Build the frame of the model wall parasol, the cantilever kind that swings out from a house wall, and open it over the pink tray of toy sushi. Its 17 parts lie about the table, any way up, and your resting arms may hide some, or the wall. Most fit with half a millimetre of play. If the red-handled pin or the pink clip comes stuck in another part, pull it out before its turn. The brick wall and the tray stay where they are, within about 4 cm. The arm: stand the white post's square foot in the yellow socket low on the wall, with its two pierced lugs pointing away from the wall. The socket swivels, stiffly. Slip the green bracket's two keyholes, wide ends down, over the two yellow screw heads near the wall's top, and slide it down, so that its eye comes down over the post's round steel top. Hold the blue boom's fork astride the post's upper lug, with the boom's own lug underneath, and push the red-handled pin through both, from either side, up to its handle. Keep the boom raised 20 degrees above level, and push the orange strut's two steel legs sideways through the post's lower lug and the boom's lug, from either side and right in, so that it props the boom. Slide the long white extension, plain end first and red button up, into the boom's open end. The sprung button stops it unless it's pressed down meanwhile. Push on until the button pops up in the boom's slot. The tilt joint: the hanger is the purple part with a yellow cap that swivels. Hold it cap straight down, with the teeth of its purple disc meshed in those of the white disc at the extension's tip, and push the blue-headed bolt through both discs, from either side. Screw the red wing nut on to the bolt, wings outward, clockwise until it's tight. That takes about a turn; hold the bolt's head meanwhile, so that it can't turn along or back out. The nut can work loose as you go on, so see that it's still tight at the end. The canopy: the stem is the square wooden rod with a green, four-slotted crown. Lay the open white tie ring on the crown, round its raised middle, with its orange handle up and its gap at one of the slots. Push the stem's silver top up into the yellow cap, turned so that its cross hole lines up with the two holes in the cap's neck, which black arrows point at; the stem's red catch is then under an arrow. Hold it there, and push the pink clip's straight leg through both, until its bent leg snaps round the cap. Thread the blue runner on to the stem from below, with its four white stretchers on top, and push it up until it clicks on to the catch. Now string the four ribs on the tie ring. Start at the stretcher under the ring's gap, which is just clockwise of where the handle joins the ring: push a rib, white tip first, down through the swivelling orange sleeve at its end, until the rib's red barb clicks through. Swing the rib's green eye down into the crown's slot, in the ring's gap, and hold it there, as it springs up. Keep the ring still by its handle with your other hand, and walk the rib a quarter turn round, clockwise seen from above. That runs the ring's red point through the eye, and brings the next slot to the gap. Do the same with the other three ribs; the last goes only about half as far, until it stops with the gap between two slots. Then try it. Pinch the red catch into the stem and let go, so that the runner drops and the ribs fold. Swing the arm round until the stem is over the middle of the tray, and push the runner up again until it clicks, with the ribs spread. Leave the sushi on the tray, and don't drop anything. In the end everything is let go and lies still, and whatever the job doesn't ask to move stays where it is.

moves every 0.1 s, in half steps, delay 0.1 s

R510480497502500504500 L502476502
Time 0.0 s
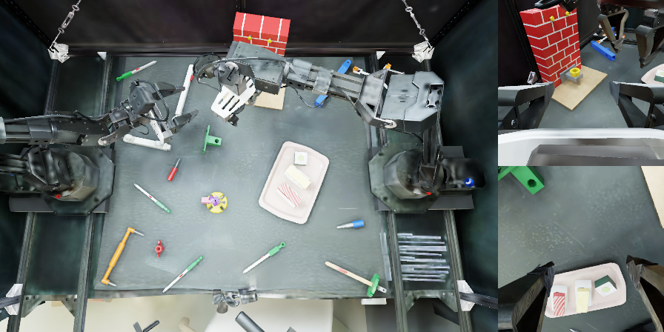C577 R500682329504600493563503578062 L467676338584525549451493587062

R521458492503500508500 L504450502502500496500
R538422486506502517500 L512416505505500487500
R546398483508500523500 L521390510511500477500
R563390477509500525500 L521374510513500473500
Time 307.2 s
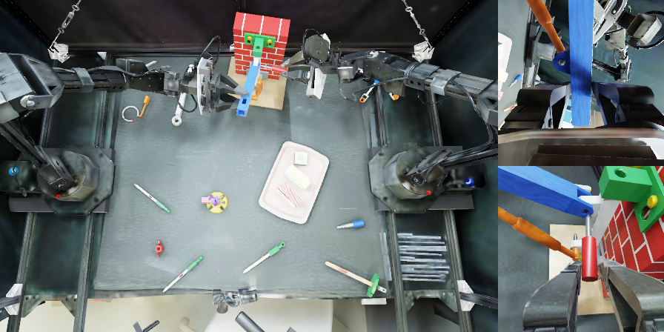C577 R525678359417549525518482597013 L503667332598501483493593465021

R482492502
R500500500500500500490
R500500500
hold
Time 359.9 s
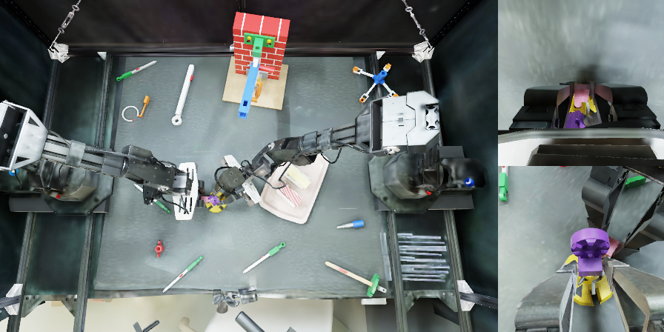C577 R480711276427550453446499584020 L471718277520597490499490400014

L506494499
L506494501
L506494501
L508494499
L506494499
L508494499
L506494499
L508492499
L506494499
L506494499
L506494501
L506494499
L506494499
L506494499
L506494499
L506494499
L506494499
L508494499
L506494499
L506494501
L506494499
L508494499
L506494499
L506494499
L506494499
L500496498
L494498497
L490498495
L484500496500502500490
L487498495
L480500496
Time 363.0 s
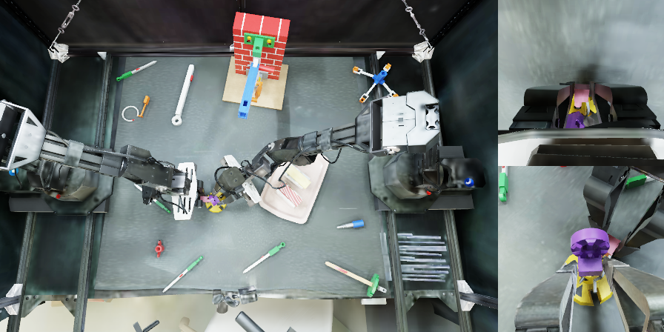C577 R480711276427550453446499584020 L470718277521597490499490400014

L478500498
L482500496
L482500496
L480500496
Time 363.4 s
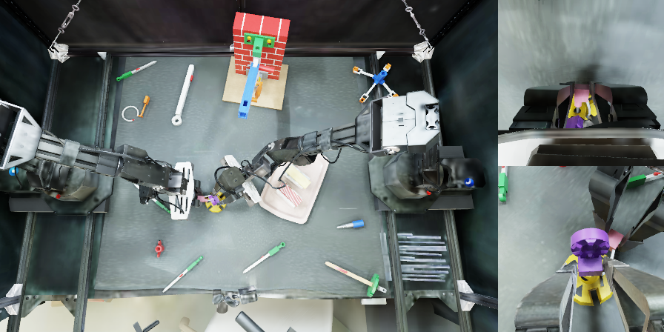C577 R480711276427550453446499584020 L468718277521597490499490400014

L478500496
L477500493
L479500494
L477502493
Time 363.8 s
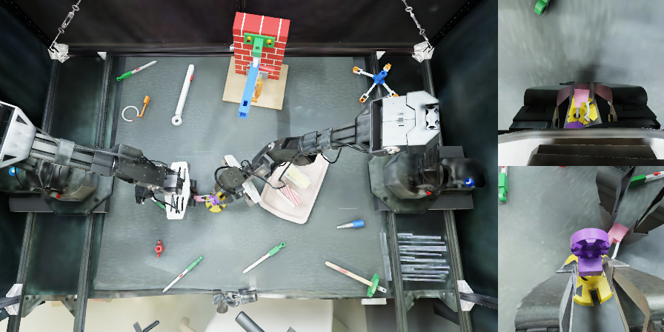C577 R480711276427550453446499584020 L465718277521597490499490400014

L477500493
L477500493
L477502493
L479502492
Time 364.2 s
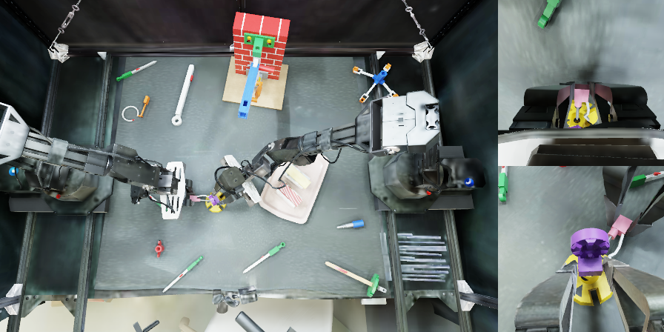C577 R480711276427550453446499584020 L462718277521597490499490400014

L483502492
L489502493
L496500496
L498500498500500502490
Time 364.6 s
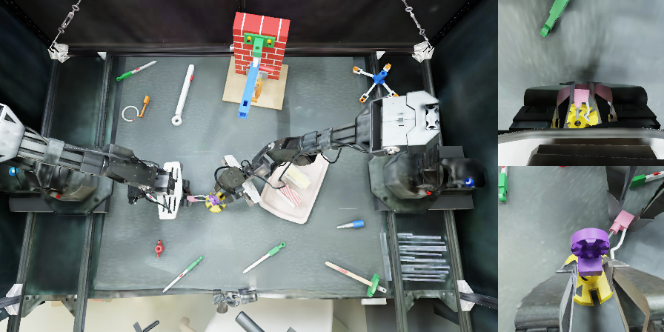C577 R480711276427550453446499584020 L461718277521597490499490400014

hold
hold
hold
L500500496
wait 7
R500500500500500500522
R500500500500500500522
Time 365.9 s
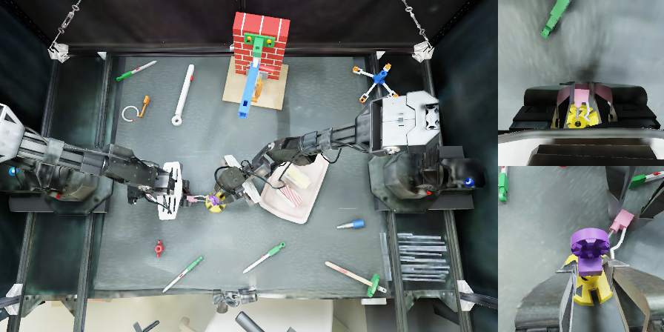C577 R480711276427550453446499584023 L461718277520597490499490400014

R500500500500500500518
hold
hold
hold
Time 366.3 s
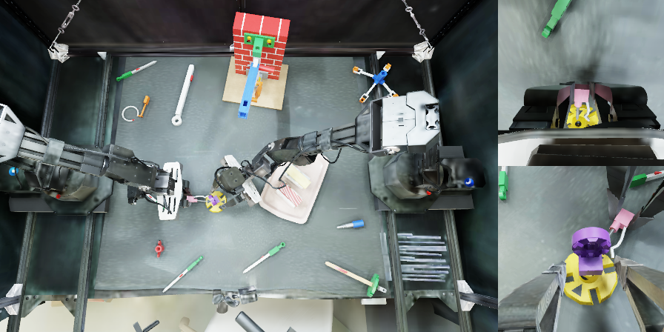C577 R480711276427550453446499584040 L461718277520597490499490400014

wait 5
R519486514 L490484499498494502490
R537474526 L478470498498490504490
R550458542 L478470498495480506490
R553448550 L483478494493474507490
R542456539 L488488497495478506490
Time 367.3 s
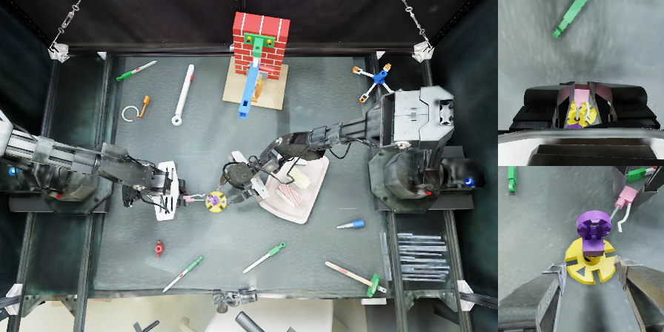C577 R488708281428551453445500583040 L458714276518598490511488401014

R524472521 L490490497495474508490
R509484509 L492488495495466508490
R504490502 L492488495493460509490
R500490504 L495486493493460509490
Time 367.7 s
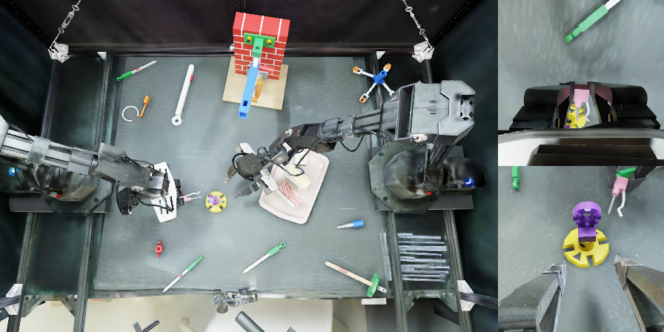C577 R491705283428550453445499583040 L457712276515598490532486406014

R500490504 L495486493495460512490
R500490504 L497486494495458510490
R500492504 L497484492495460510490
R500490504 L497484494495460510490
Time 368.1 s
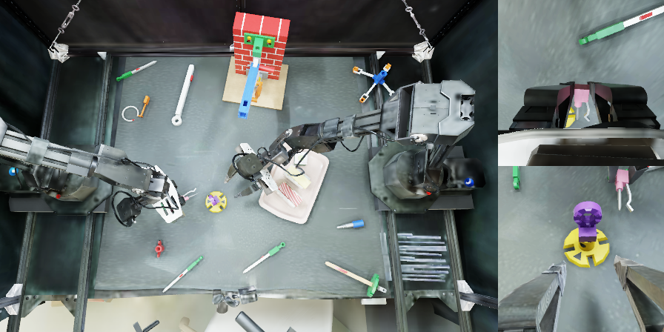C577 R491705283428550453445499583040 L456711275511599490556486419013

R500490504 L497486494497458510490
R500492502 L497484494497458508490
R500496502 L497484492497460508490
L497486494497460510490
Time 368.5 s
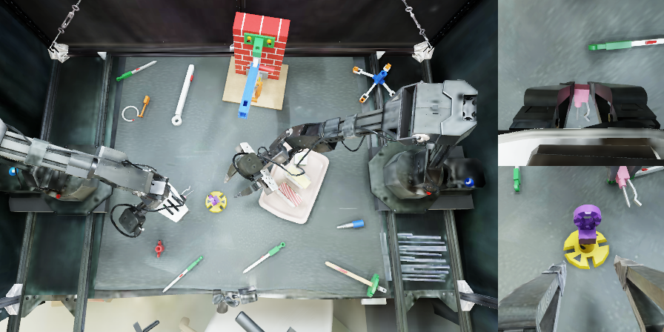C577 R491704283427550453445499583040 L455709274507599491577489437013

L497484494497458510490
R500498504 L495486493499458510490
R500498504 L495486493499460510490
R500500504 L495486491499460508490
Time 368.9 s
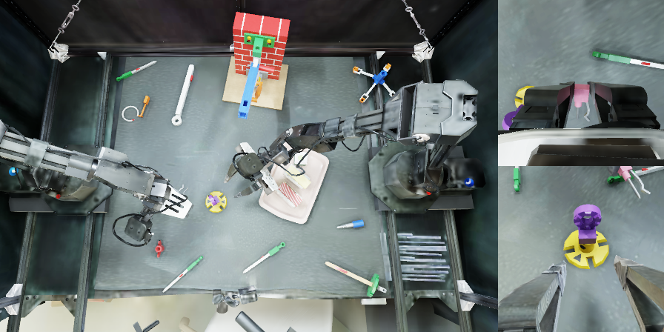C577 R491704283427550453445499584040 L454707273503600491591494460013

L495486493501458508490
L497486492501458510490
L499486490501460510490
L499488492501460510490
